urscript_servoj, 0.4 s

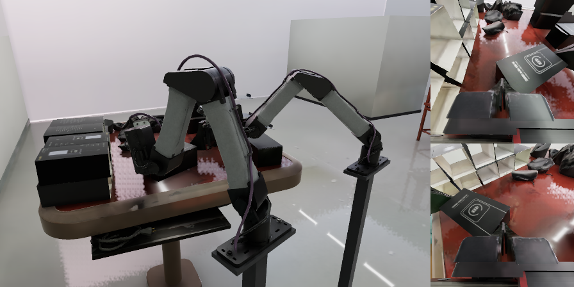R joints 46 139 88 40 8 8, 467 147 61, 77 61 -18, 60 -79 -12, 0. L joints 19 111 41 54 45 4, 448 338 63, 87 -45 -19, -44 -89 12, 0. Camera -371 769 469, 70 -62 -36, -67 -74 -1
servoj([0.8013, 2.4179, 1.5429, 0.6909, 0.1325, 0.1405]) # right
rq_move(255) # right
servoj([0.3320, 1.9347, 0.7164, 0.9419, 0.7924, 0.0745]) # left
rq_move(255) # left

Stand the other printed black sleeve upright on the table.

servoj([0.8028, 2.4070, 1.5442, 0.6971, 0.1366, 0.1466]) # right
servoj([0.3297, 1.9316, 0.7144, 0.9484, 0.7897, 0.0730]) # left
